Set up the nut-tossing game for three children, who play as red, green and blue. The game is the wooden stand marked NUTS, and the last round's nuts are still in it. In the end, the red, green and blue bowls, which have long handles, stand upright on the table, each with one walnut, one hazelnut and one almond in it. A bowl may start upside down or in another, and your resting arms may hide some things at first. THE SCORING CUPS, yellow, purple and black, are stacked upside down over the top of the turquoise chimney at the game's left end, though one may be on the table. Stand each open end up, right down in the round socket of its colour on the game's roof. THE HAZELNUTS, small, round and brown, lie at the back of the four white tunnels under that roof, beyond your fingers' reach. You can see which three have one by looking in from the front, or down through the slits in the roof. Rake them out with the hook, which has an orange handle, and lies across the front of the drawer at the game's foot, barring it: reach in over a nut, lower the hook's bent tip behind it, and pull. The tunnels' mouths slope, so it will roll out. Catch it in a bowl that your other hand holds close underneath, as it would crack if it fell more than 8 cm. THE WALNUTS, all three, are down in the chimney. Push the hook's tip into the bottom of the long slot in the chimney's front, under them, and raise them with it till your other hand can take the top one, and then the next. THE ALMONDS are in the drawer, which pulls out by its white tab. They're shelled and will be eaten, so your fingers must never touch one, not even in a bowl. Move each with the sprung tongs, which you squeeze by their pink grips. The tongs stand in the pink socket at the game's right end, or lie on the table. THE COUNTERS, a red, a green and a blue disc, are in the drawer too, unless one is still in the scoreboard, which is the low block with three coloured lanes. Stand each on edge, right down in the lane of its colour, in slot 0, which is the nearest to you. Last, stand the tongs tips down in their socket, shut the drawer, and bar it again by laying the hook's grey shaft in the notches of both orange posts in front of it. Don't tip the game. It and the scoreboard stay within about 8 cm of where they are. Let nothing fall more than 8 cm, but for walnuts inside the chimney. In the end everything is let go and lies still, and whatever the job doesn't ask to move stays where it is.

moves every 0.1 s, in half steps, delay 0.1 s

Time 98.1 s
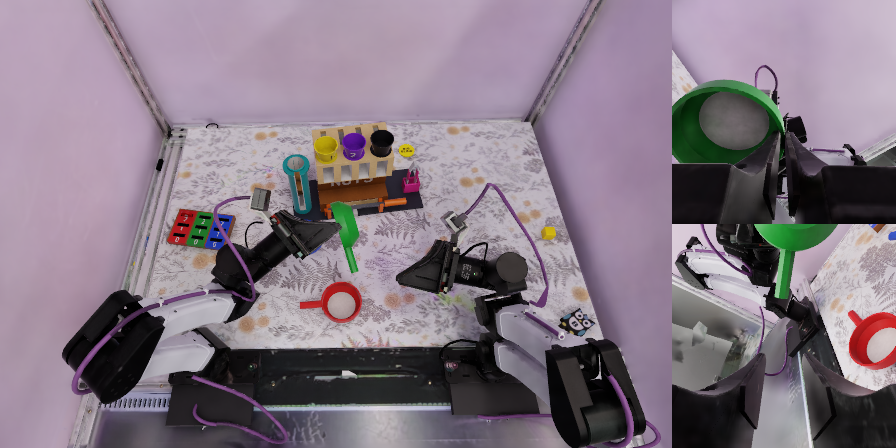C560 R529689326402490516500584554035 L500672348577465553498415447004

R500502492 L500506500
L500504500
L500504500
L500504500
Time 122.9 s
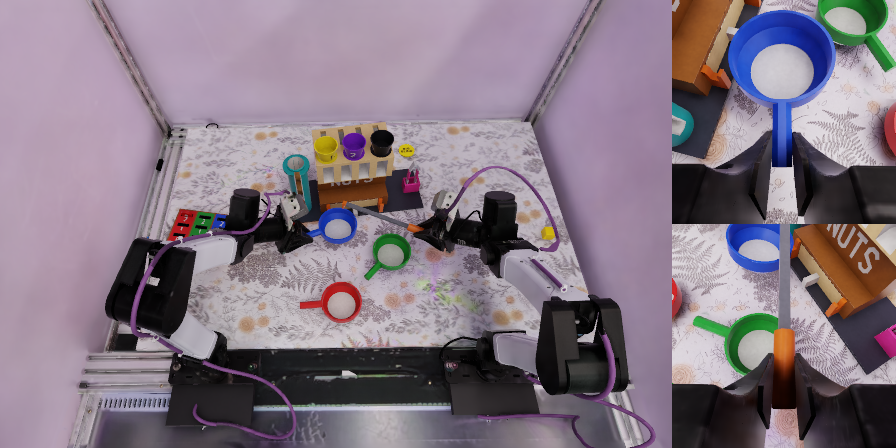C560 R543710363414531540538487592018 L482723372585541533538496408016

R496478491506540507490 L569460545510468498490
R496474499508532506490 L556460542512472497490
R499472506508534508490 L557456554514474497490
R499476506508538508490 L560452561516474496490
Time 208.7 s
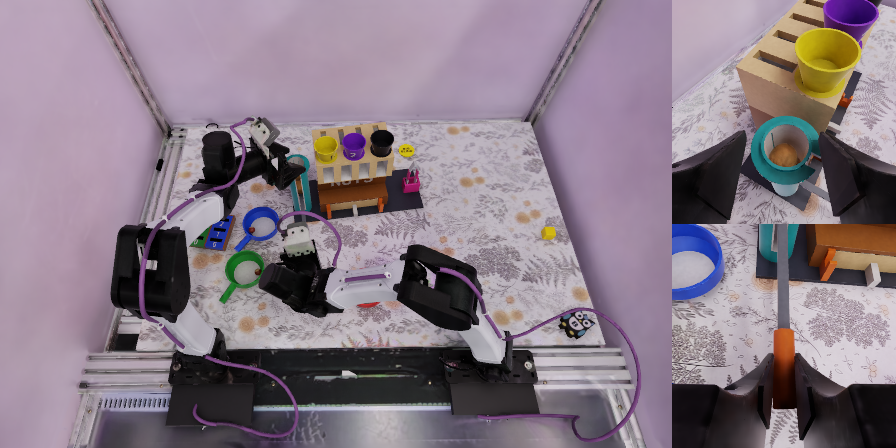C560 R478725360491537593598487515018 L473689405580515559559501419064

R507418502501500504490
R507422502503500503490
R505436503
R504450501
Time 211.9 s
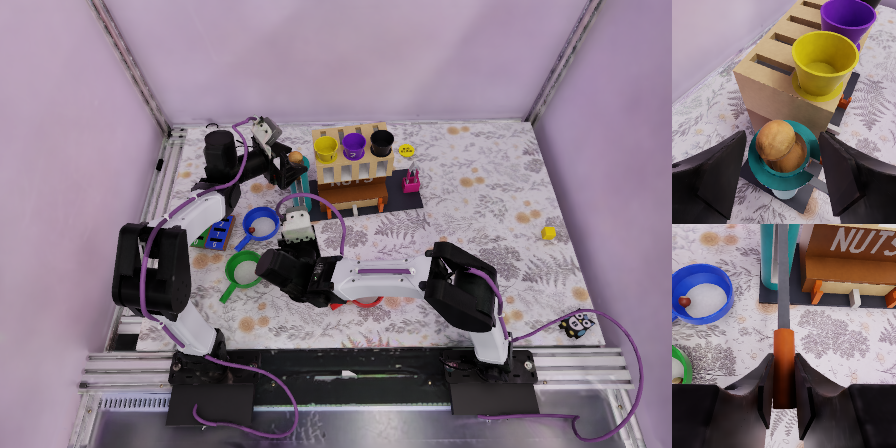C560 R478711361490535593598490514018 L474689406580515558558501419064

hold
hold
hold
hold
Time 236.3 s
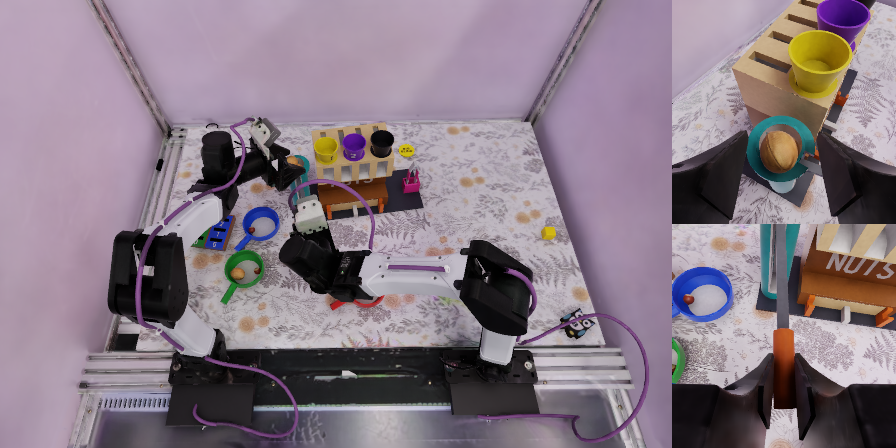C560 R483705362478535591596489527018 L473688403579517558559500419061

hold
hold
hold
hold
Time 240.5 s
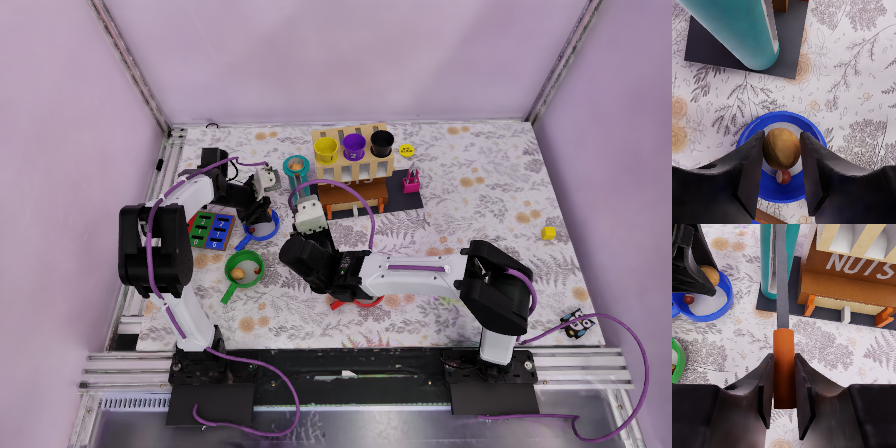C560 R483705362478535591596489527018 L455724389570567525530503405030

L495502503494500501490
L495502505494500501490
L495504503494500501490
L495504503494500501490
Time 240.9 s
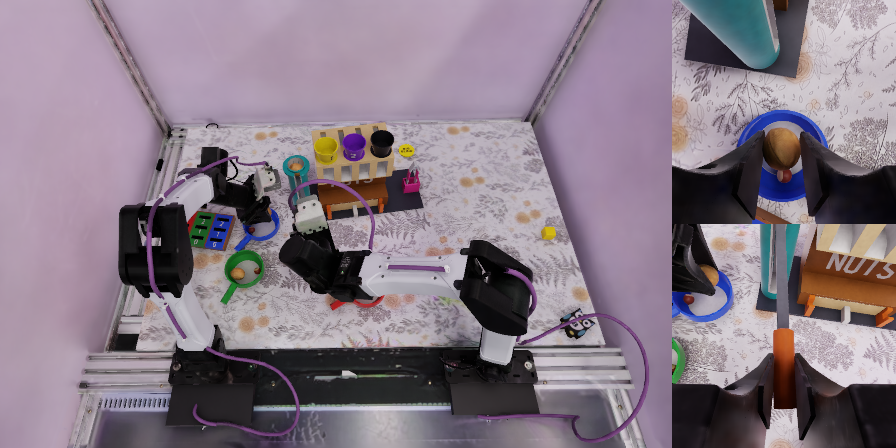C560 R483705362478535591596489527018 L454724390570567524530503405030

L496504499
hold
hold
hold
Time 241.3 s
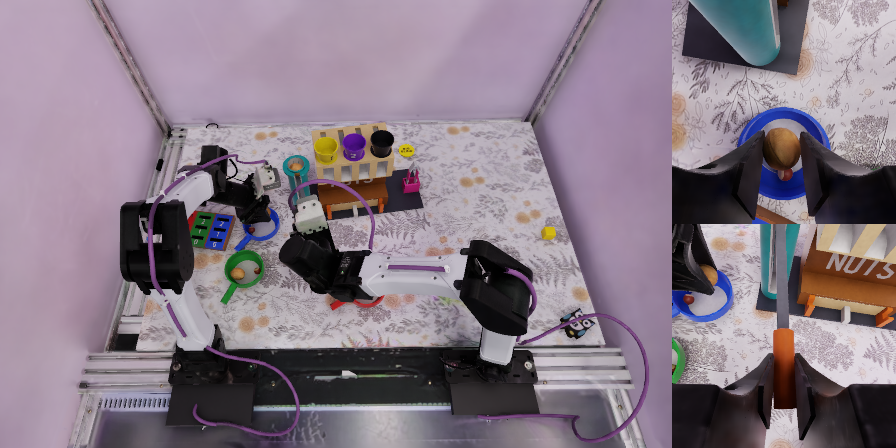C560 R483705362478535591596489527018 L454725390570568522530500405030

hold
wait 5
R502488500511500503490 L500516508504500499490
R502474501522502507490 L499530515508500500490
R504472499520502505490 L499542513508500500490
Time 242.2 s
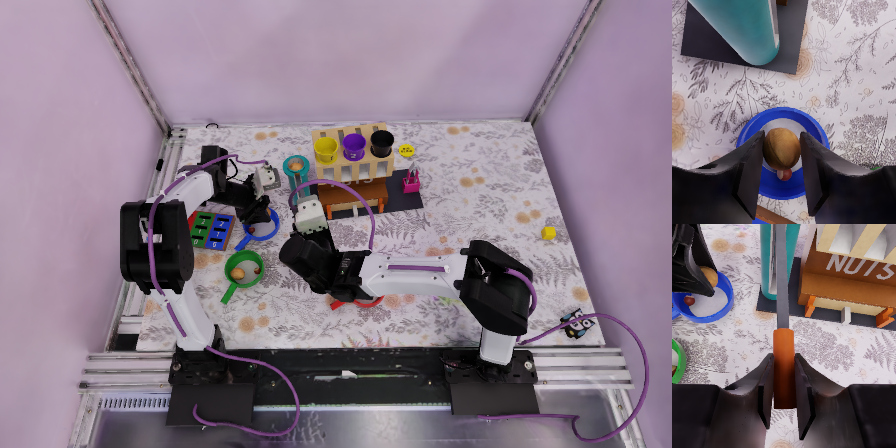C560 R483705362478534592596490527018 L454725390570568523530501405030

R506466499513502503490 L499548504504500499490
R504464501509502504490 L499554488498500499490
R504470501507500502490 L499554480494500499490
R504470501505500503490 L501542479494500499490
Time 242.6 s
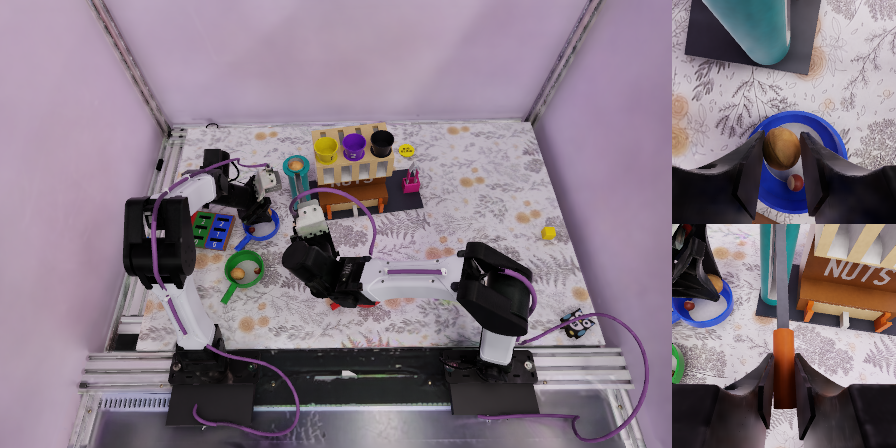C560 R483704362478529593596489526018 L453731392569568524530503405030

R504470501505500503490 L502528481
R504472499 L501518485498500499514
R504474499 L501516485498500499509
R504478499 L502518485496500499508
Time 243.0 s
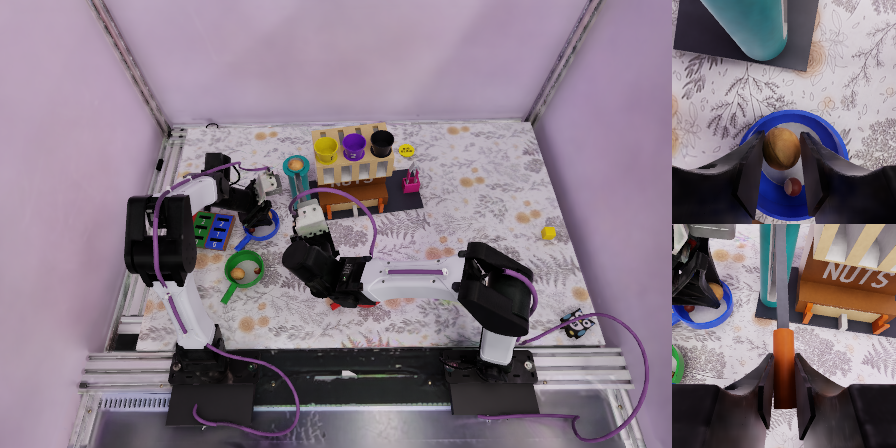C560 R483702362478528593596489526018 L453732392569568524530502405040

R502486501 L502518483
R502496501 L502514485
L502510489
L501504496
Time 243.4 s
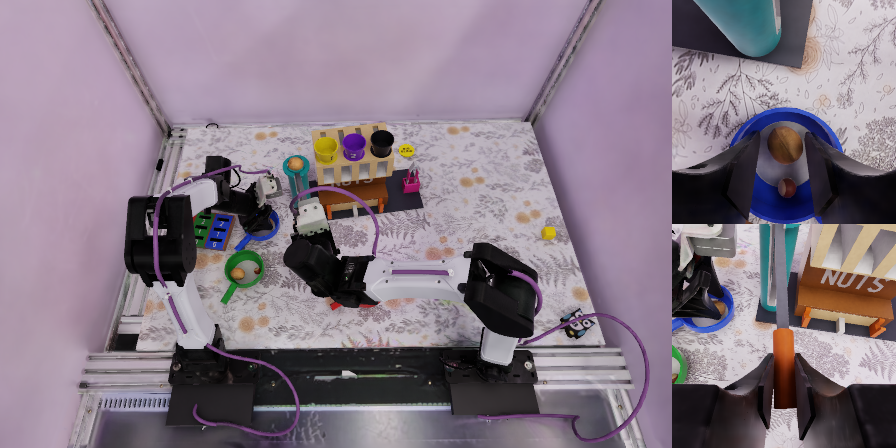C560 R483701362478527594596489526018 L453734390569568523530501405039

hold
L502480489496500499500
L501460479489500498500
L503436487493498498500
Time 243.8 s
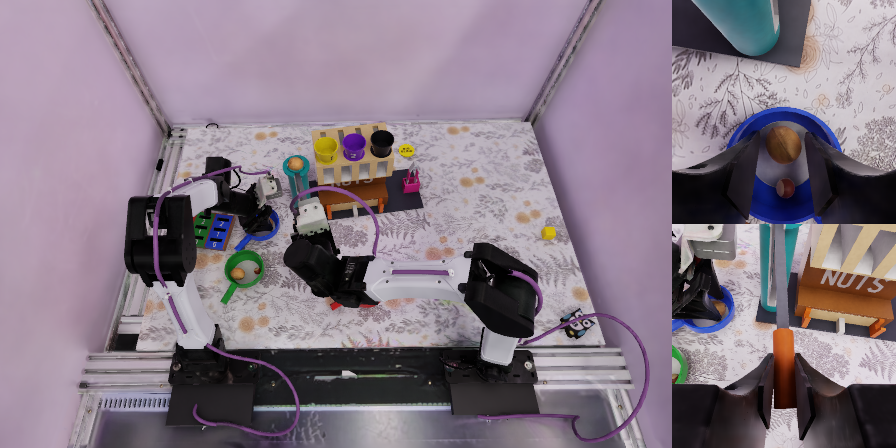C560 R483701362477527594596489526018 L453735389569569521530499405039

L502410501500498498500
L508380523513492495525
L513364530520486491525
L519362526521482487519
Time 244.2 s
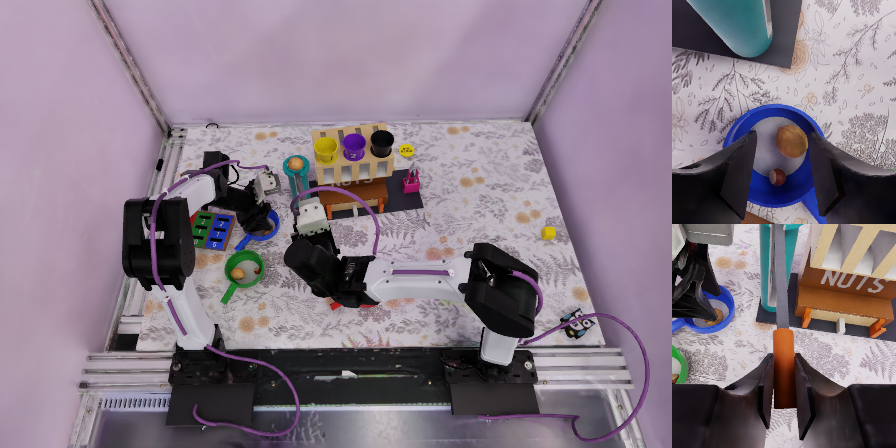C560 R483700362477527594596489526018 L453726389569568523533499405063

L519386520518486487500
L527390524519484483500
L536386528520484479500
L541374531522482474500
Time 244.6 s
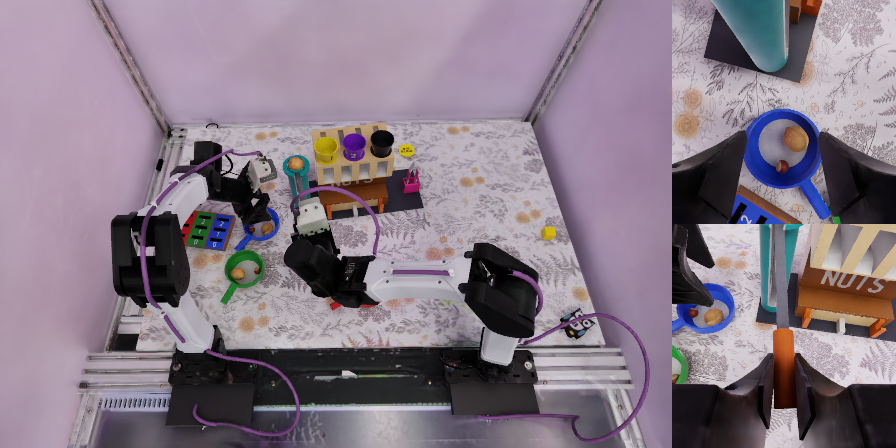C560 R483700362477527594596490526018 L453716390569565532540502408063

L549364533527480467500
L556362534530480462500
L550390527524484465500
L553398524523486459500
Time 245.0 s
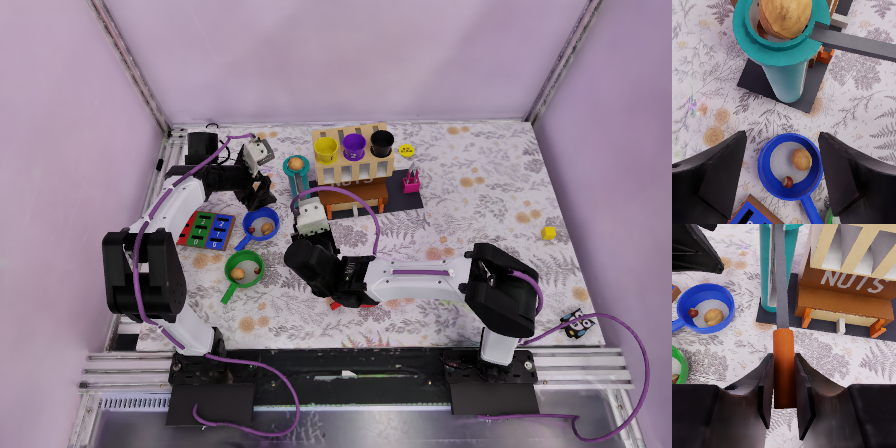C560 R483700362477527594596490526018 L457702395572553546551506414063

L554398528524486453500
L557386531530488447500
L554372534534490446500
L544380528535496457500
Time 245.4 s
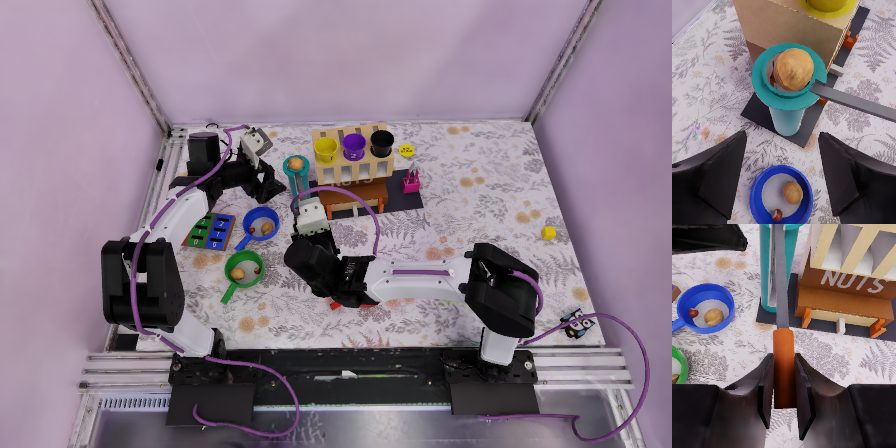C560 R483700362477527594596490526018 L464694398576533556560500420063

L542408527527498469500
L543440523522500480500
L544464520518502487500
L535482518512502491500
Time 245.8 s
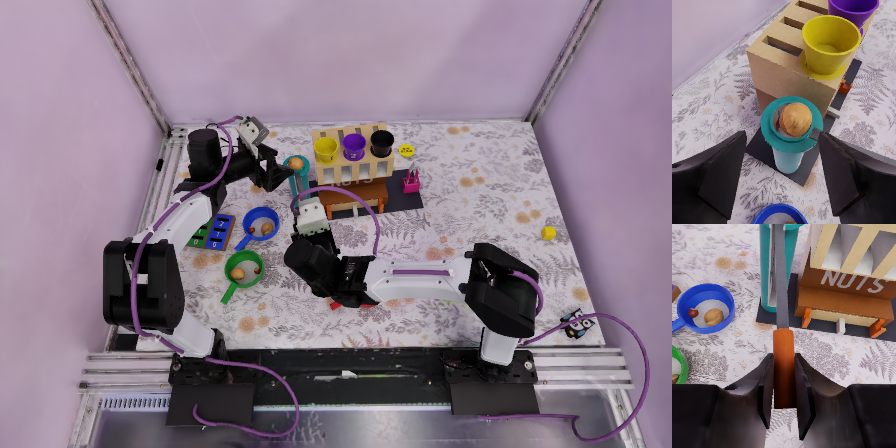C560 R483700362477527594596490526018 L469685402579519559560501420063

L523496517507498494500
L518498514505498497500
L513498511
L515498511504498499500
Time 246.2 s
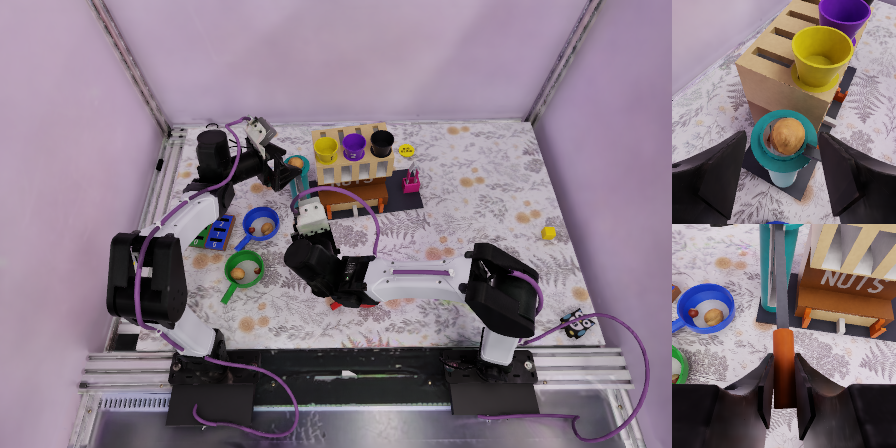C560 R483700362477527594596490526018 L472688403580517558559500419063

L513502511
L515502511
L513498511
L511492510
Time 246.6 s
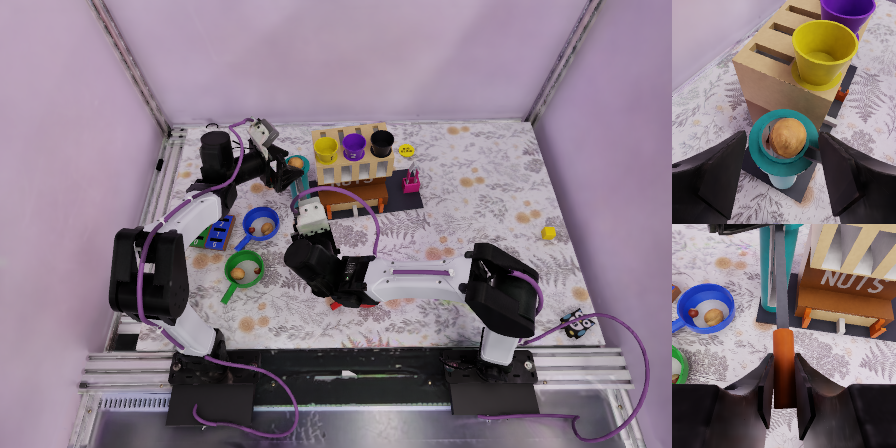C560 R483700362477527594596490526018 L473690404580518557558500419063

L508488508506496499500
L506486507506496499500
L506488507
L506488507
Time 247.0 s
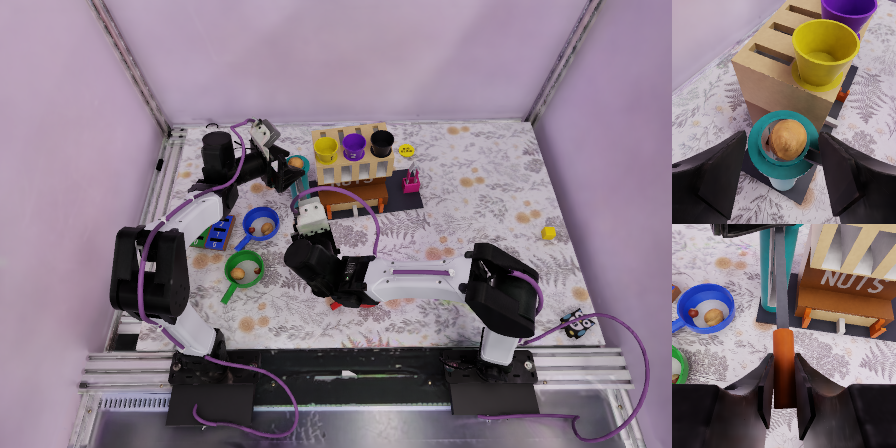C560 R483700362477527594596490526018 L473690404580518558559500419063

L505488505
L503490503
L500494502
L499494502
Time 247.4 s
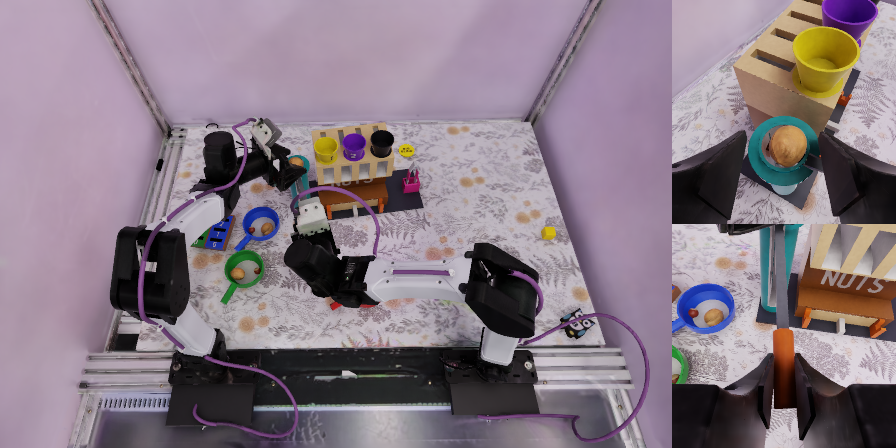C560 R483700362477527594596490526018 L474689405579516559560501420063

L500496500
hold
hold
L500498498500502500460
L500498498500502500460
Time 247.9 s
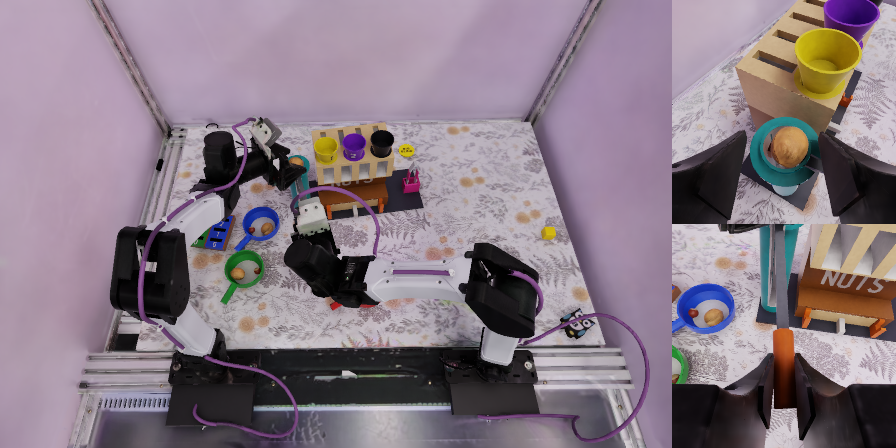C560 R483700362477527594596490526018 L474689405579516559560501420058

L500498498500502500460
L501498498500502500470
L501498498500502500470
L501498498500502500470
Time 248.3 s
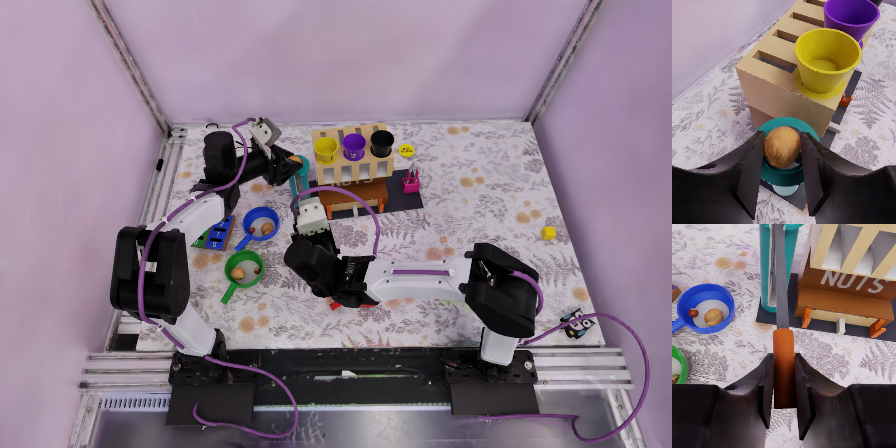C560 R483700362477527594596490526018 L474689405579516559560501420031

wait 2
L503482495496502501490
L502464493494502501490
L501436496496502501490
L500408498504500499490
L500414500508500498490
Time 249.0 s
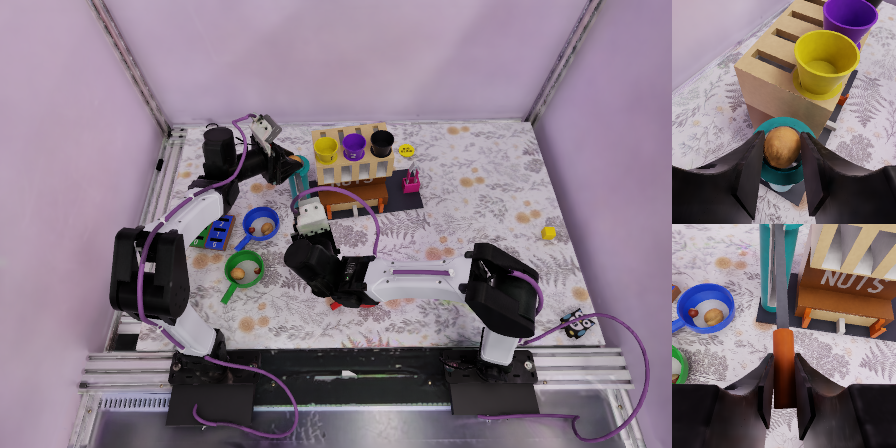C560 R483700362477527594596490526018 L474687405579519558560498420031

L501436498508502498490
L501466498
L501482498
L502480500
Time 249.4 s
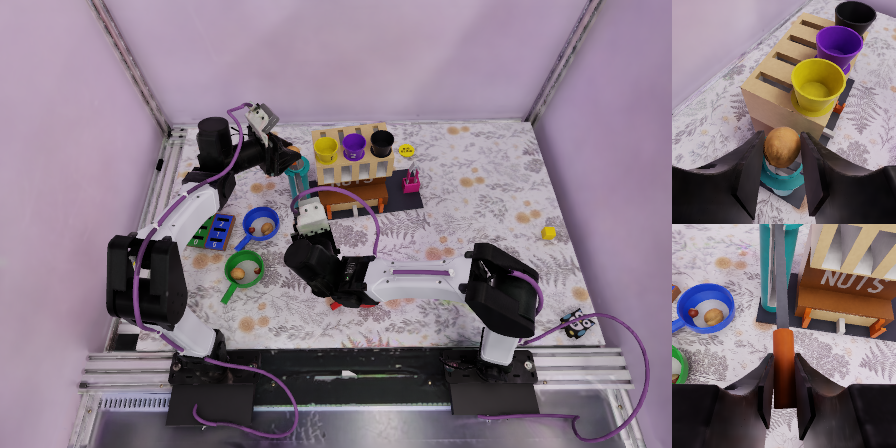C560 R483700362477527594596490526018 L474680404579518558559499420031

L500478502
L500476502
L500480502
L502486500
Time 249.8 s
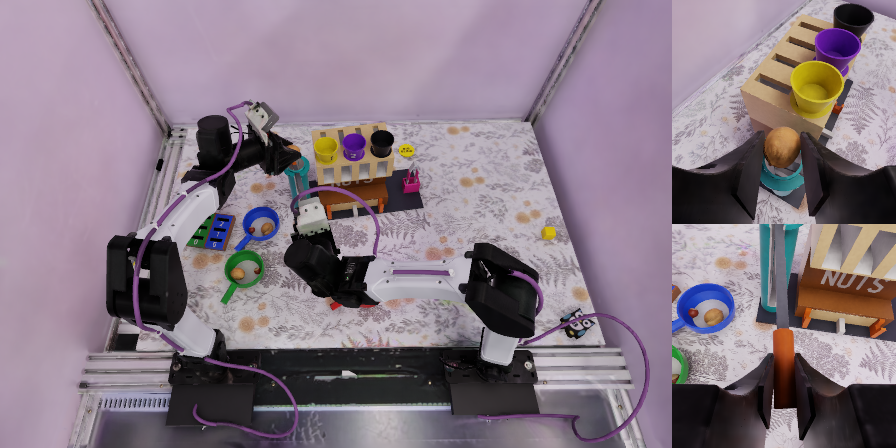C560 R483700362477527594596490526018 L474678405580517558559500419031

L500494498
L500494498
L498496500
hold
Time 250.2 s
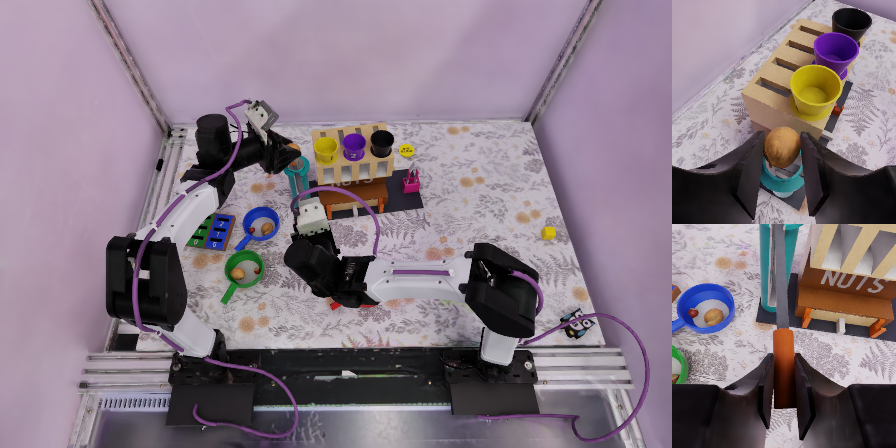C560 R483700362477527594596490526018 L474677404580516558559501419031

hold
hold
R502516491498510500490
R505532480498520499490
R500538473498522499490
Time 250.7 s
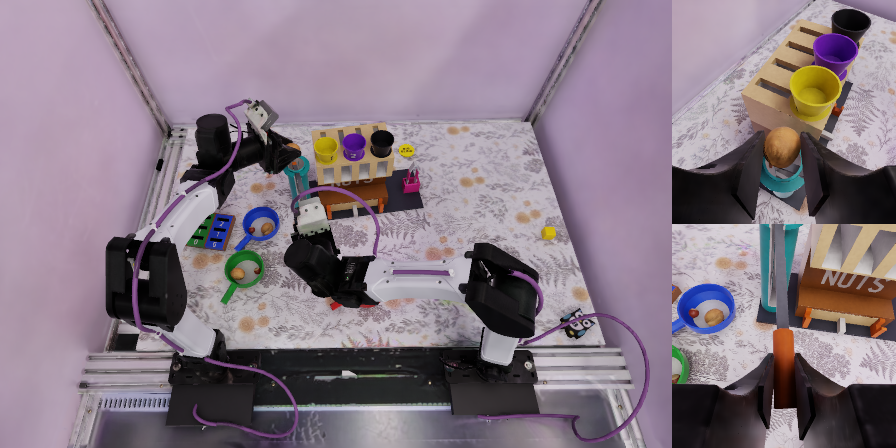C560 R483701361478527594596491525018 L474677404580516558559501419031

R494542475497520497490
R492540483497516495490
R494532485497510495490
R496522484497506495490
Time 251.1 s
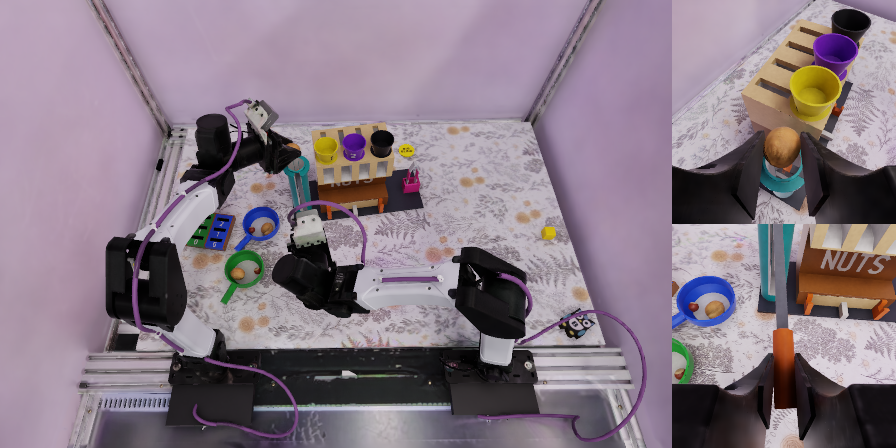C560 R482704357484527595598492519018 L474677404580516558559501419031

R500520484499504494490
R500518484499504494490
R500516482499502494490
R498514482
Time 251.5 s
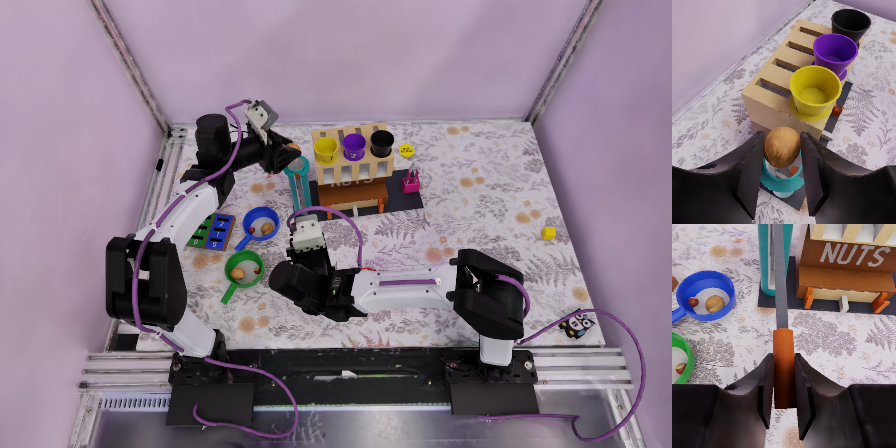C560 R482705355485528595598492518018 L474677404580516558559501419031

R496512484
R495512489
R497510495
R495508497
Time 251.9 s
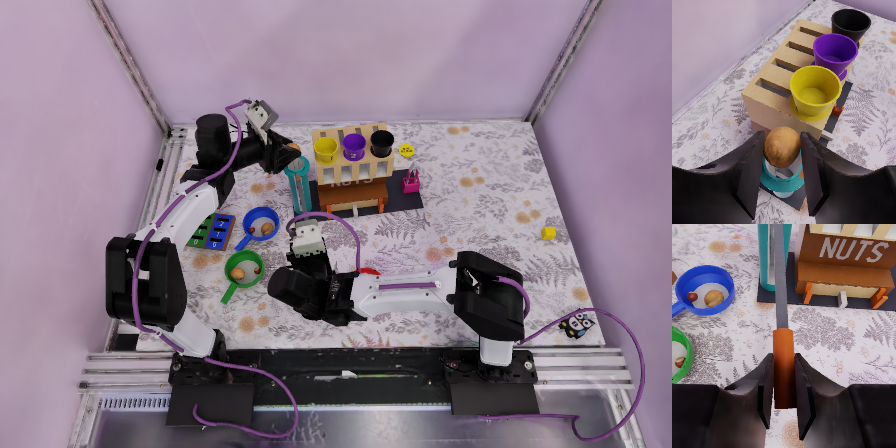C560 R483705352485528595598491518018 L474677404580516558559501419031

R496508499
R495508497
R496508499
R496510499
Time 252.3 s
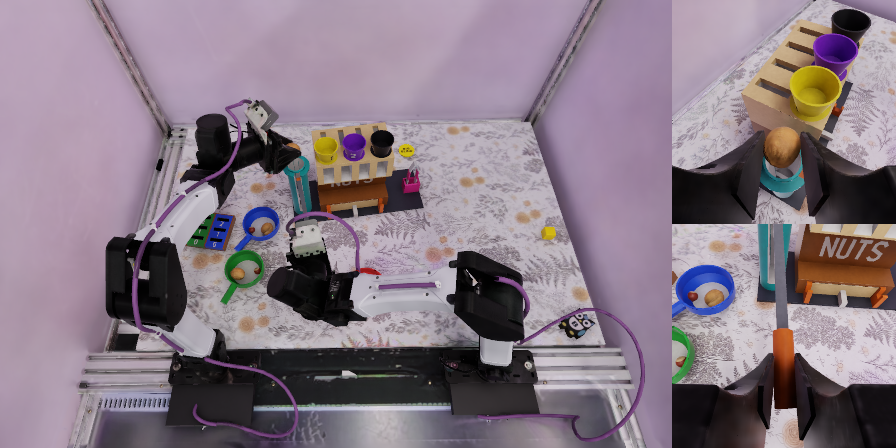C560 R483705352486528595598491517018 L474677404580516558559501419031

R496510499
R498508500
R498506500
hold
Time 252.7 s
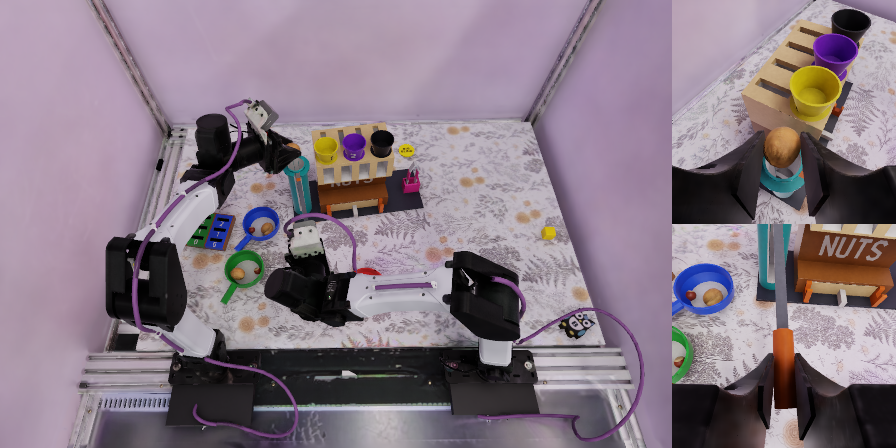C560 R482706352487528595598490517018 L474677404580516558559501419031

hold
R504504491 L513516478494500510490
R508506482500502500490 L526532455490502519490
R514506474 L536548436484504529490
R513504476 L525540442488502526490
R520502472499502502490 L519546442487498524490
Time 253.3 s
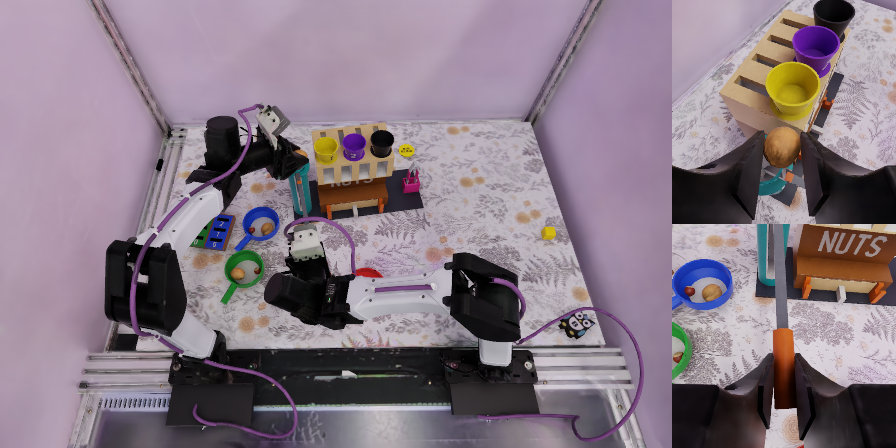C560 R484707350488528595598488515018 L482679398581524553554503416031

R522500464498498509490 L520556439487498524490
R524498455497496511490 L525564434485498524490
R549498463497494511490 L533574426483500523490
R571492480497494511490 L533578426483500523490
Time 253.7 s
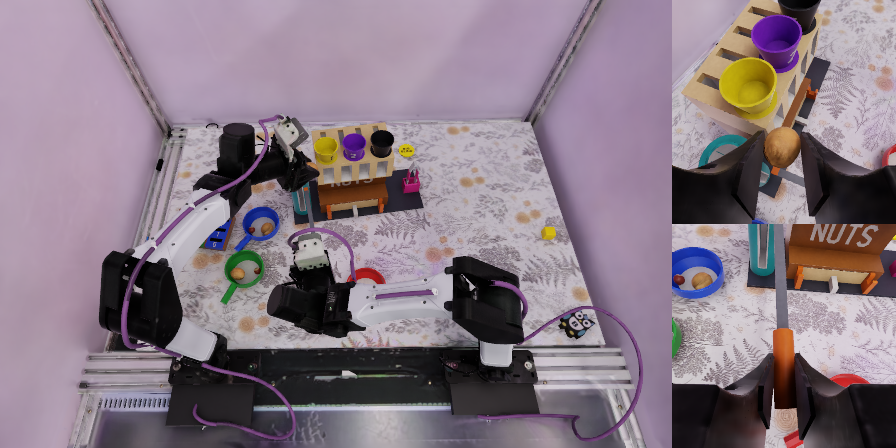C560 R487709346489529595598487516018 L488681390581531550551505414031

R591492494497496511490 L528582429483498523490
R557488498498496515490 L510568450486496518490
R549490500498494515490 L509566454488494517490
R554500503497494511490 L511564454490494517490
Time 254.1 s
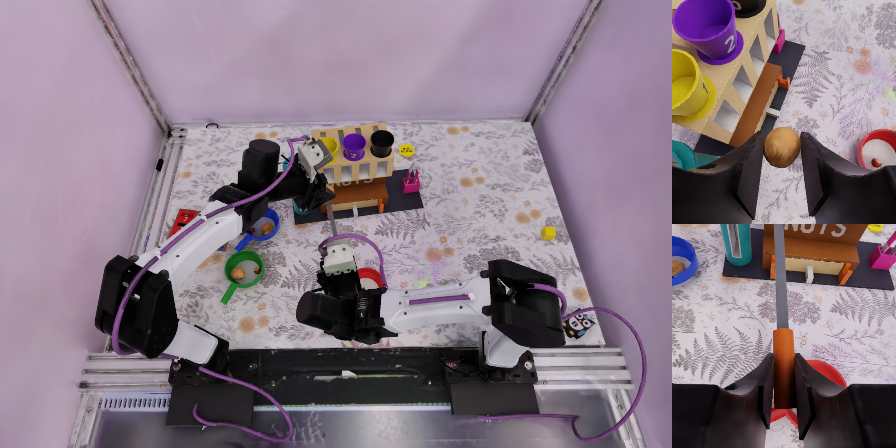C560 R500708344488528595598489515018 L496688381581538545547504412031

R579508501494494508490 L519572444490496517490
R562502501494494508490 L516562449489498515490
R555500499492492510490 L517564451489496515490
R557508498492488508490 L517564453491496515490
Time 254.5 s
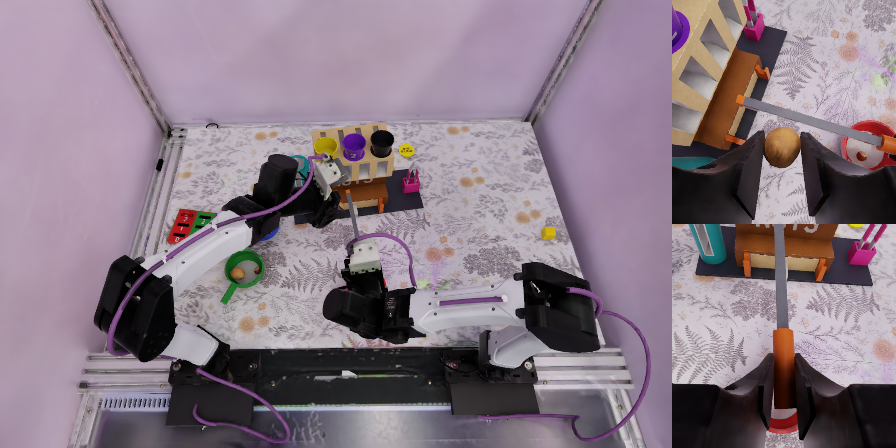C560 R512708345490527596599490513018 L502693373580543541544505410031

R573518496490486502490 L521576443490496517490
R555514497491488504490 L513566453491496513490
R547508497491486506490 L516564457491498513490
R547514499491484504490 L517568459491498513490
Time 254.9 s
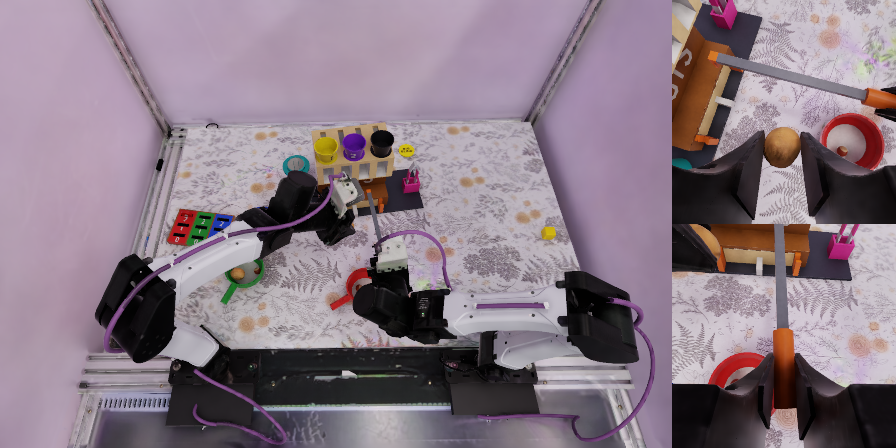C560 R524708346489529595599490514018 L508700365579549537540504409031

R566524500490484502490 L523580451490500517490
R549518500491484504490 L518580454490500517490
R544514504493484506490 L517588453488500517490
R546514509495484505490 L514590457490498519490
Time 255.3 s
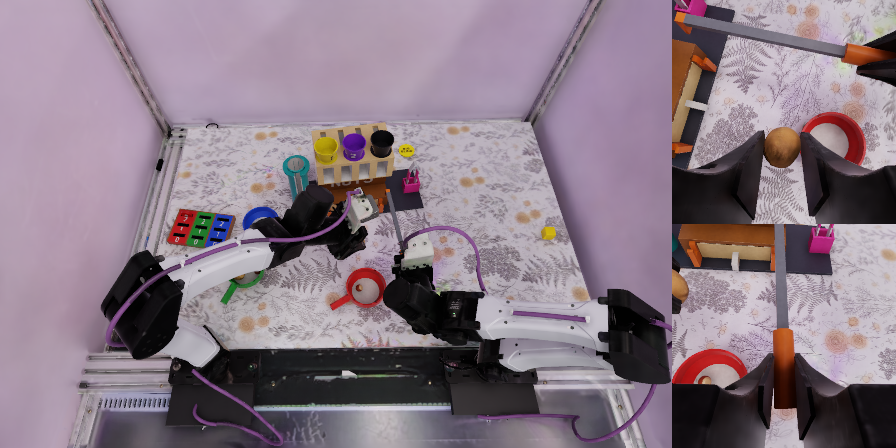C560 R536709347489531595599492514018 L514706357578553531535503406031

R563520513495484505490 L518596454488498519490
R539514509498484507490 L509584463490496517490
R529508518500480508490 L508586459490498519490
R523510527501478506490 L506584459490498519490
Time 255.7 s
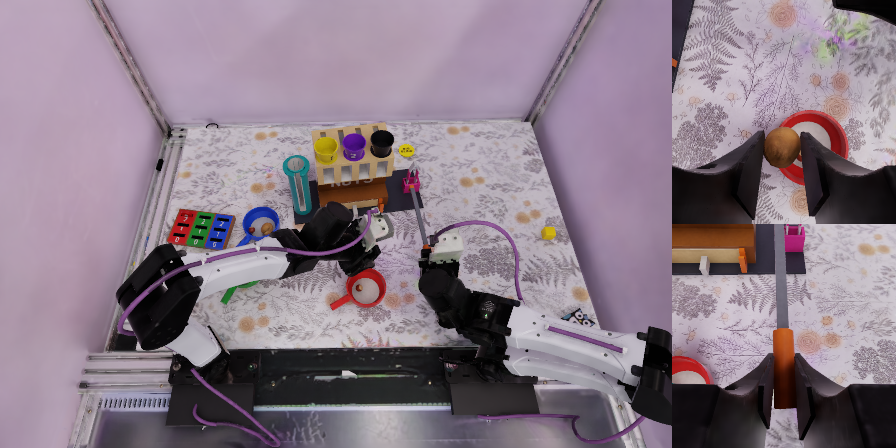C560 R549709350490529595599496511018 L519714350576559526531501405031

R536516538501478506490 L511594454491502521490
R522506532504478507490 L505588460491500521490
R502500541508470508490 L494564475494498516490
R492502551508468508490 L484540494498494509490
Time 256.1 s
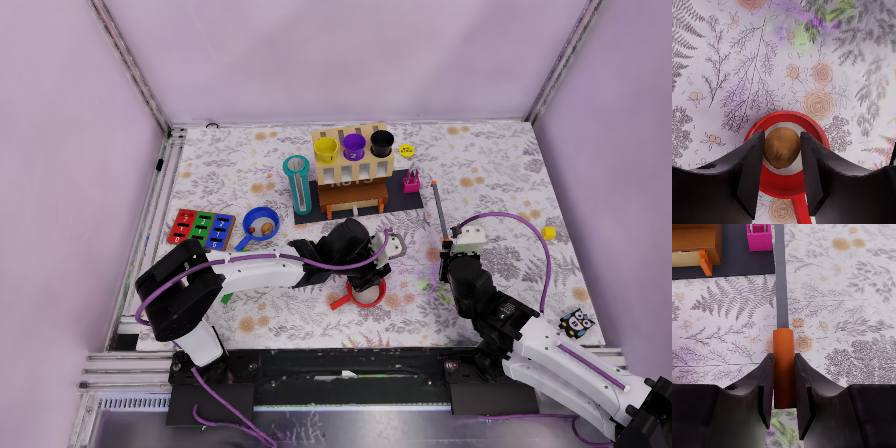C560 R561711356495531595600497506018 L524724343573566520527500404031

R500514566508470506490 L481526507499492506490
R493506557510470508490 L479526505499492506490
R473496564515466513490 L479528505498492509490
R463486577522466515490 L476528504498492509490
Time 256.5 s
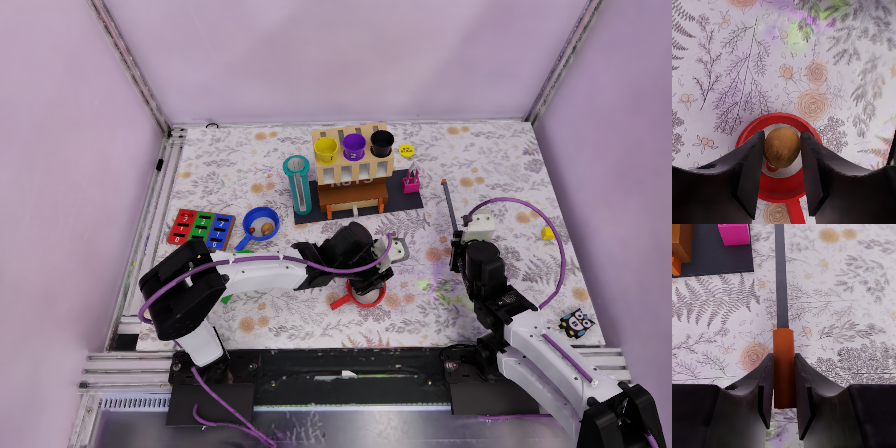C560 R569719364497539592600496505018 L524723343573565521527500404031

R467486592524470515490 L478528503498494507490
R470478579526474512490 L482526500498494507490
R468460586532478513490 L488516503
R463432602541480515490 L497504503
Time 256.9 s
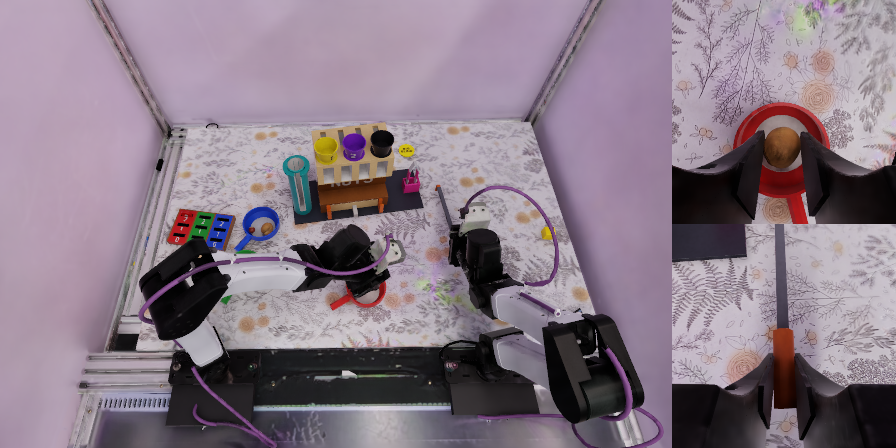C560 R570730371494546589600499507018 L521727343570568522530500405031

R468434621541486515490
R474438605538486511490
R471446600536486512490
R468454598535486510490
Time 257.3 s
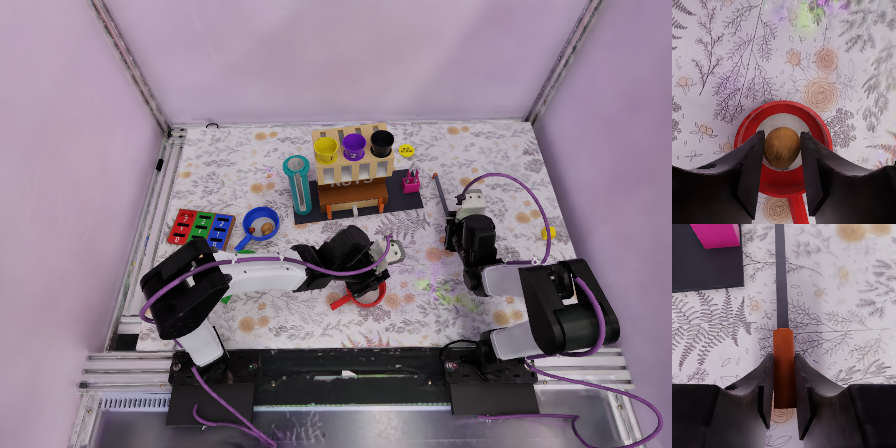C560 R570732383494543590600501506018 L521727344570568523531500405031

R468466605531486509490
R469464584529486509490
R473466558529486509490
R475470539529486507490
